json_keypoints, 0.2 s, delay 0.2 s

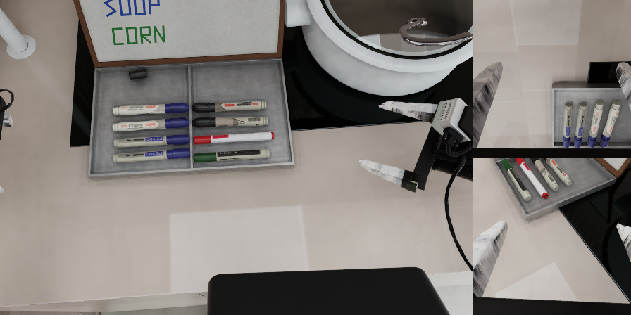R 335 -182 128, 47 82 -32, 87 -49 0, 100. L 323 380 124, 0 16 -99, 100 3 1, 100. Camera 99 39 684, 35 -1 -94, -3 -100 0
{"right": {"points": [278.8, -280.2, 167.4, 282.7, -151.8, 128.5, 387.0, -211.3, 128.3]}, "left": {"points": [322.1, 360.1, 242.8, 382.5, 381.4, 125.0, 262.8, 378.3, 123.9]}}

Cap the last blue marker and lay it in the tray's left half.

{"right": {"points": [278.7, -280.3, 167.4, 282.2, -151.7, 128.6, 387.3, -211.6, 128.3]}, "left": {"points": [318.0, 376.3, 246.0, 378.6, 398.2, 128.1, 257.9, 393.7, 127.1]}}
